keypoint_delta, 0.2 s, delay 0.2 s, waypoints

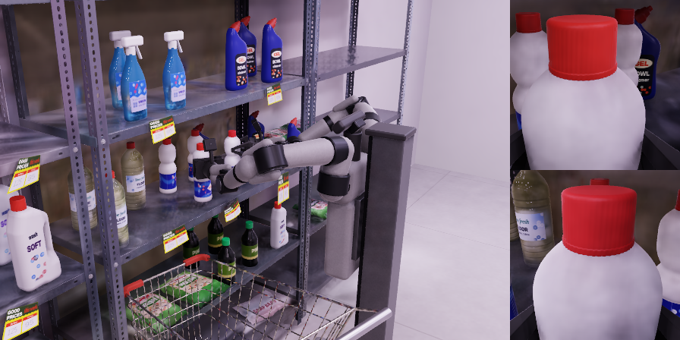R -84 631 1980, -99 1 -11, -11 1 99, 60. L -190 631 1817, -40 1 92, 92 0 40, 58. Base. Camera 802, 0 34 94, 100 0 0

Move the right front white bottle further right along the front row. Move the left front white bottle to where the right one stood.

R531496539496501541505500463 L524494550484497488555497526
